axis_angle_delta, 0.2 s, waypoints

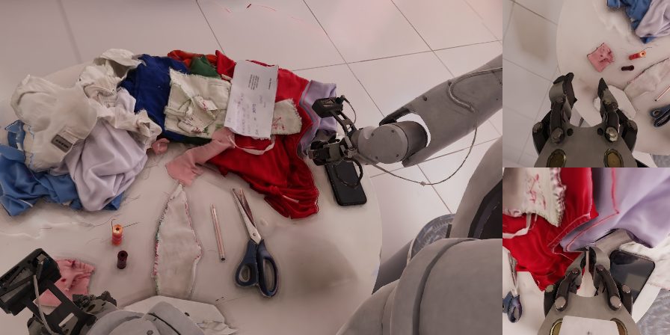R 400 -150 30, 50 16 -85, 4 -99 -17, 4. L 222 463 168, 52 24 -82, 42 -91 0, 40. Camera 62 462 822, 36 -46 -81, -44 -85 28

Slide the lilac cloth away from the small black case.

right position: -0.3 -0.1 0.3; rotation: -0.47 0.32 0.82 0.5; gripper: 0.5
left position: -0.1 0.1 0.0; rotation: -0.54 0.74 -0.39 0.6; gripper: 4.2
